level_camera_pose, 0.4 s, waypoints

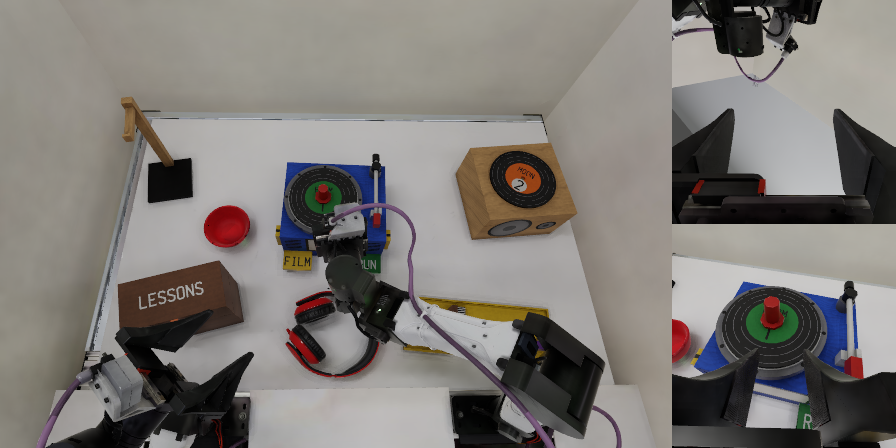R 15 704 321, -15 14 98, 98 -6 16, 45. L -146 555 75, 63 -16 76, -73 21 65, 88. Camera 887, 2 91 41, 100 -2 0
R504676330485514598598494516045 L464639269563484576427521565088

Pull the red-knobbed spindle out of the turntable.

R500675333483505598599500517046
